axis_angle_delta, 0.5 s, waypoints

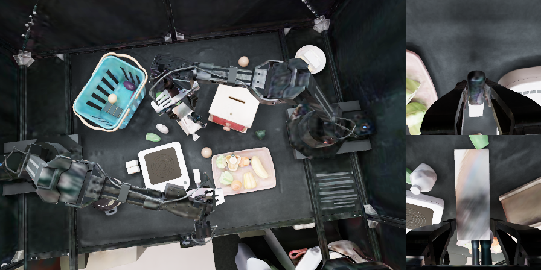R 98 -14 113, -36 -21 -91, 48 -87 1, 48. L -161 -27 42, 16 -2 -99, -4 100 -3, 14. Camera -117 -45 898, 17 -2 -98, -12 -99 0

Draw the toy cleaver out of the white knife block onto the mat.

right position: 0.0 0.0 0.0; gripper: 3.7
left position: 0.2 0.6 -2.8; rotation: 0.93 -0.35 -0.15 1.6; gripper: 0.0
